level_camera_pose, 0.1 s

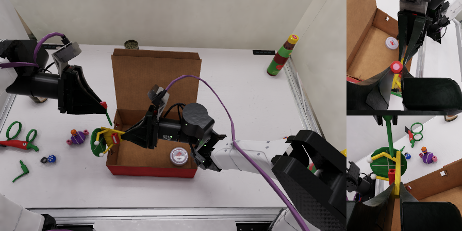R -107 529 250, -99 0 15, 13 50 86, 7. L -160 454 289, 97 25 4, 17 -52 -84, 16. Camera 702, 3 86 51, 100 -4 0
R473632313401500515513550586007 L460614322597525504517448416016

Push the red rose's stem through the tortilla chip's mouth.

R473632313401500515513550586000 L461615321597523502515447417000
